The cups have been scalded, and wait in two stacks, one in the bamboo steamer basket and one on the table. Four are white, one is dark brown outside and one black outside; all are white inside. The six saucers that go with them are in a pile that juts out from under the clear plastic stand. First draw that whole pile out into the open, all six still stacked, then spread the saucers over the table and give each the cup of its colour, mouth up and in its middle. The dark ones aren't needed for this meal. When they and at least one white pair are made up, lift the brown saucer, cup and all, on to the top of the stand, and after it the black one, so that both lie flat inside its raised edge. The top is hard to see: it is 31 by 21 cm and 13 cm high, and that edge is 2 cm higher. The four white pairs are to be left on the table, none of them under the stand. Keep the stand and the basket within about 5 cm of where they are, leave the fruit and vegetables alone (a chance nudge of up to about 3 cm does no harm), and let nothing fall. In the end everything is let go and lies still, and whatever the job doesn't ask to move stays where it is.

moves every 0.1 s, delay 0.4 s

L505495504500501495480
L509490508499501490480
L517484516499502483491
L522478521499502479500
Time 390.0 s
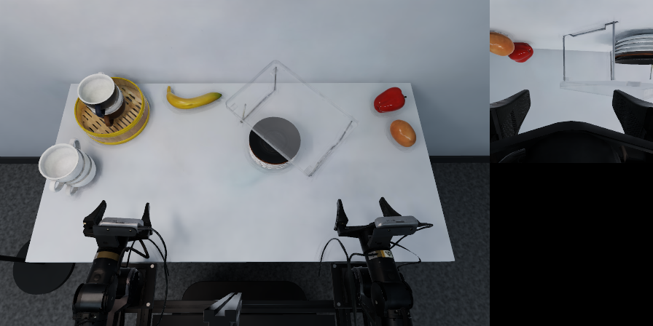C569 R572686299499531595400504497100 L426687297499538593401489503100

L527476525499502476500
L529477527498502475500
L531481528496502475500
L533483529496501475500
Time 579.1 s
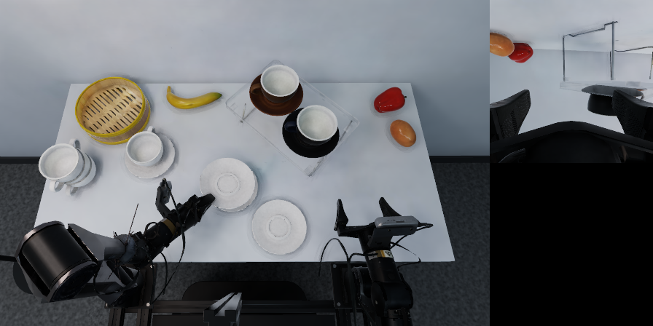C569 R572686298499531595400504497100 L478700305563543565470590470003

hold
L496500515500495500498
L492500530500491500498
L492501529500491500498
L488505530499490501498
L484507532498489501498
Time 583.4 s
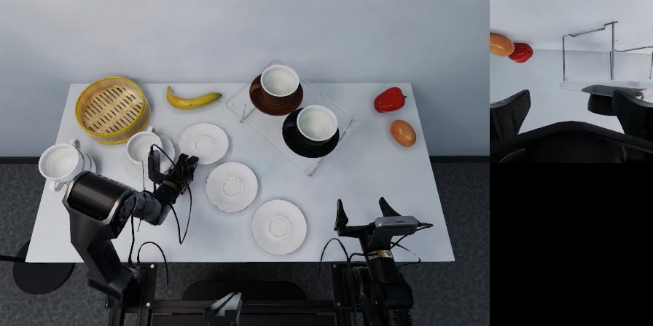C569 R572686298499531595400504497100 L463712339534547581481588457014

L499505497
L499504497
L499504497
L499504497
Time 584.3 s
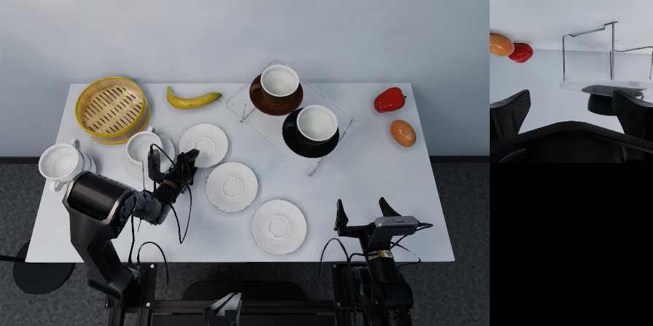C569 R572686298499531595400504497100 L463712339534547582482588457050

L490455491487500509500
L481457491485500514500
L469470490489500517500
L461481489493501519500
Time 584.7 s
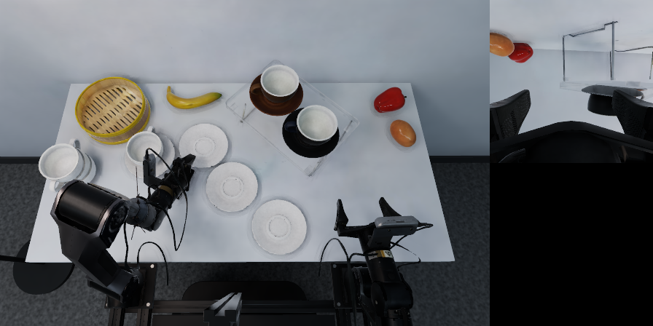C569 R572686298499531595400504497100 L461706334532552579480586452050

L464489491496501517500
L464489493497501516500
L461487495497501516500
L463487496498501515500
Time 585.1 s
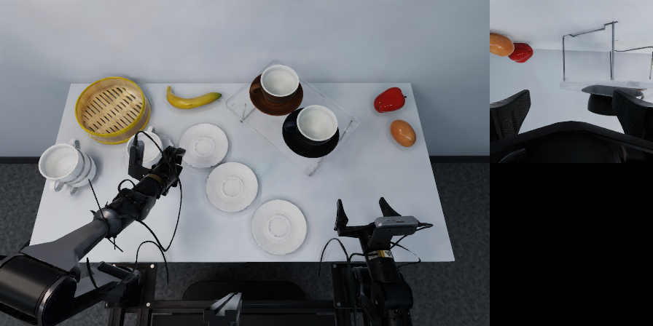C569 R572686298499531595400504497100 L452695331522566572469575441050

L462487495497501515500
L461487494496501514500
L463487494495500513500
L463486494494500513500
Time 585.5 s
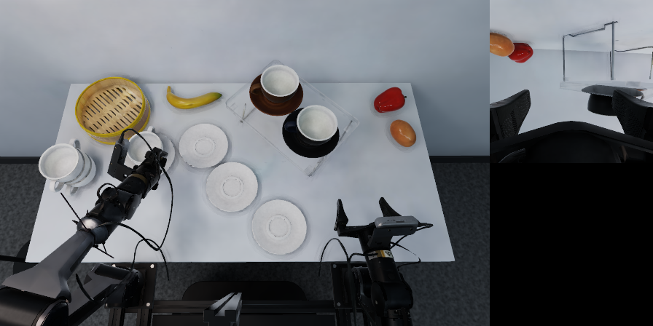C569 R572686298499531595400504497100 L440693328509572569456565438050

L460486493494499513500
L459486493494500514500
L458486493493501514500
L457486493491501513500
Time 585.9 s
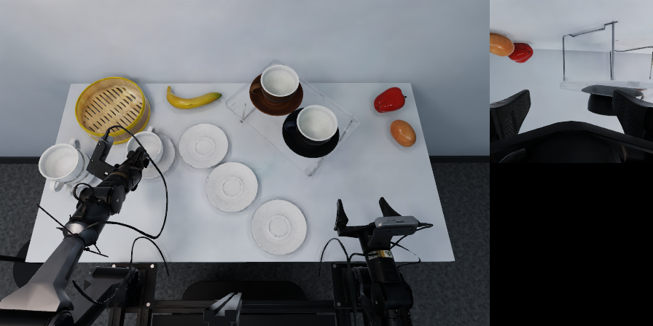C569 R572686298499531595400504497100 L427690326499577564449555434050

L457486493491501513500
L457489492490501512500
L456493491488501511500
L457494491488501510500
